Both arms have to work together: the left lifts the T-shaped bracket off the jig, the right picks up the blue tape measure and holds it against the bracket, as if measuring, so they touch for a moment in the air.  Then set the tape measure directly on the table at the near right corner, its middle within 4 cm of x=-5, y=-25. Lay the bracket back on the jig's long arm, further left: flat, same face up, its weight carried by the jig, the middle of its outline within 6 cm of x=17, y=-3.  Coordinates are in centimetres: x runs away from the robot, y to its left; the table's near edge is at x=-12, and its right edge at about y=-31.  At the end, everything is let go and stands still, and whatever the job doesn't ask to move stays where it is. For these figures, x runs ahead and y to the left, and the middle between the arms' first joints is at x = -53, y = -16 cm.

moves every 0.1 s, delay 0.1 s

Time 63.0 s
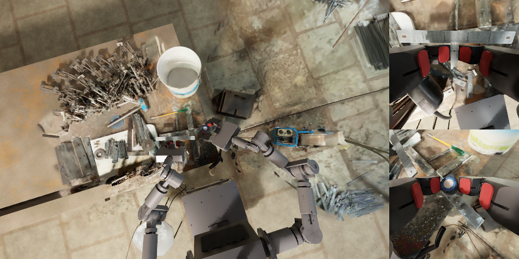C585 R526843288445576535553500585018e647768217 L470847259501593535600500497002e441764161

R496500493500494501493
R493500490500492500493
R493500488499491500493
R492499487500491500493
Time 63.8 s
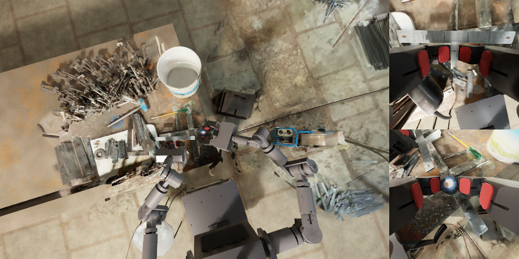C585 R522843280439576522534499594018e645769217 L470847259501593535600500497002e441764161

R494499493499495501493
R495500494499496500493
R494500494500496500493
R495499495500496500493
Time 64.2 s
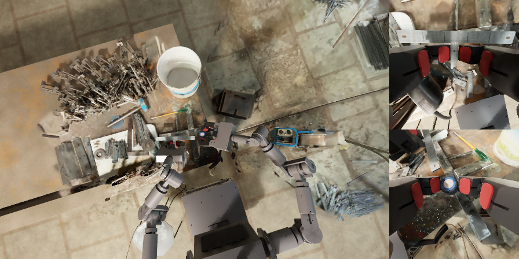C585 R519843277437576518527500596019e643769217 L470847259501593535600500497002e441764161

R496499496
R496500496500498500493
R496500496
R496499496500498500493
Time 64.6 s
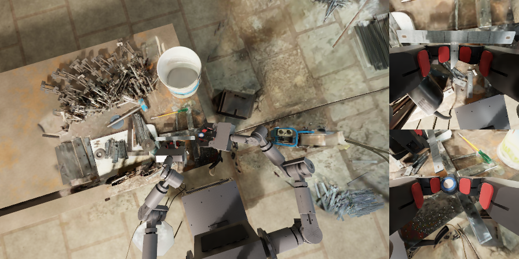C585 R518843276437576515524500597019e641769217 L470847259501593535600500497002e441764161

R497499498
R497500498500498500493
R497500498
R498499497500498500493
